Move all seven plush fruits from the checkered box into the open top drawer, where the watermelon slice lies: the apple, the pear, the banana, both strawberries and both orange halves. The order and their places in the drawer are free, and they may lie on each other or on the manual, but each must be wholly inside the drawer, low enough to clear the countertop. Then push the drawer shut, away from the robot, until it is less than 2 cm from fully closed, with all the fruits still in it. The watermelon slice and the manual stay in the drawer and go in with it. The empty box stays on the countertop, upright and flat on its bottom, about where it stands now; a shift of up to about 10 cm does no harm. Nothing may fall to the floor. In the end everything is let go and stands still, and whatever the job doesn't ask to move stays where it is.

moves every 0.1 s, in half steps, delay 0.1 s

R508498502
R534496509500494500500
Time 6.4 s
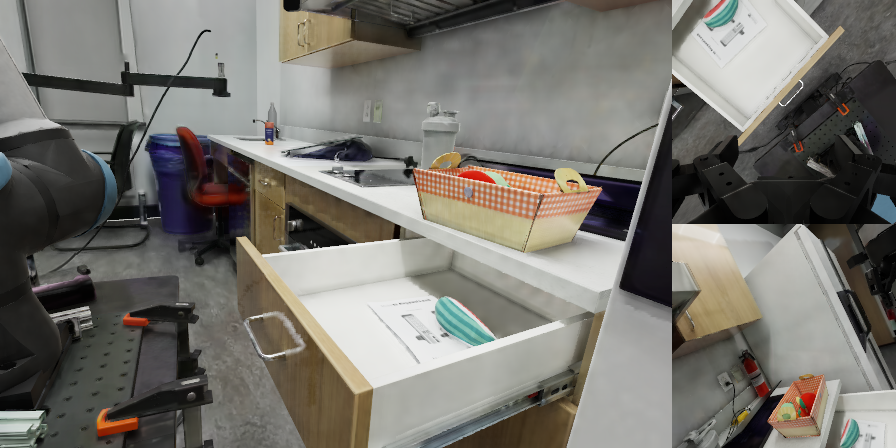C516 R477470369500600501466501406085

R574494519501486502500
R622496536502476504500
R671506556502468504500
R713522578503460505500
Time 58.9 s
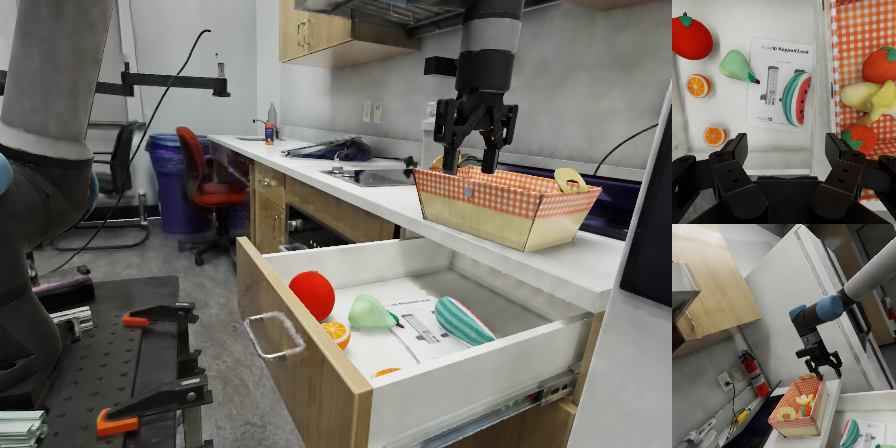C516 R549516396500600500589500546069

R568420600500488500500
R570420605500488500500
R556438583500490500500
R539456561500492500500
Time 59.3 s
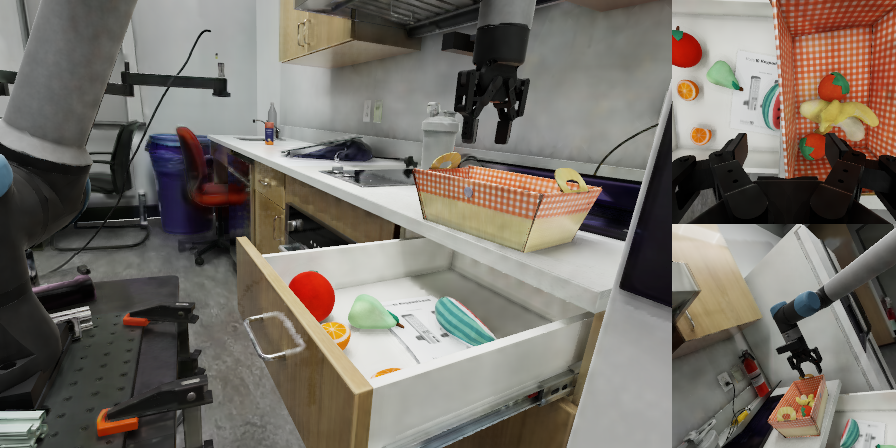C516 R557505408500600500586500551069

R522476536
R510490519
R505496509
R503500505
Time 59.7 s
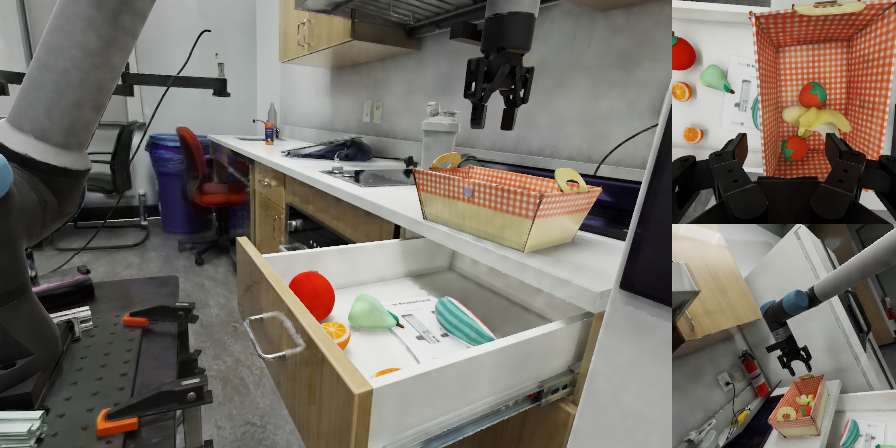C516 R561501414500600500585500553069

hold
hold
hold
hold
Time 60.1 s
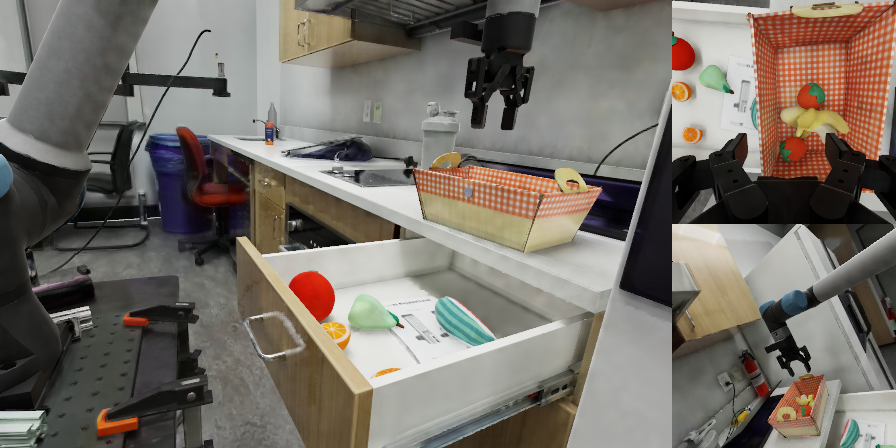C516 R561501414500600500585500553069

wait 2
R514550513
R540662540499500503500
R556774565
R548752560
R534696545
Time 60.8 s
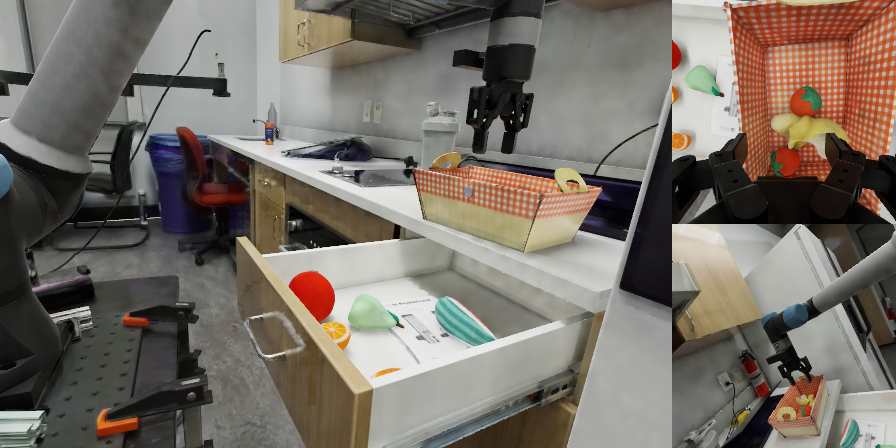C516 R565516418499600500585501553069

R521672539
R511614524
R504574516
R502534508
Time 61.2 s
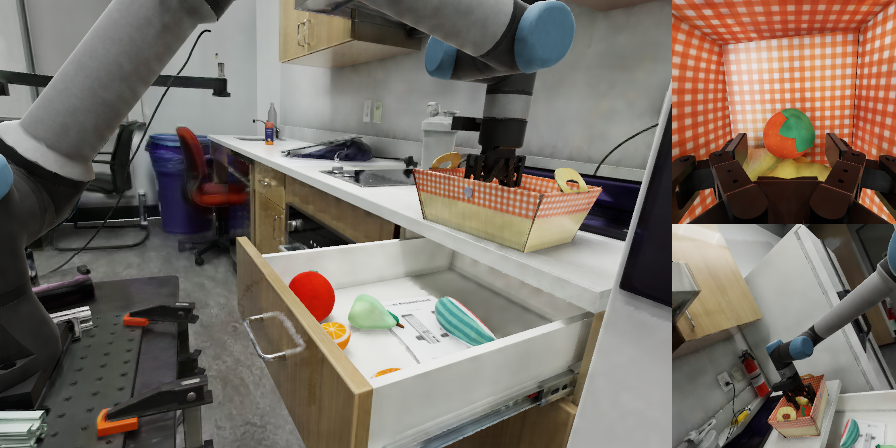C516 R569540423498600499585502553069

R499506503
R499490498
R498484496
R500480496
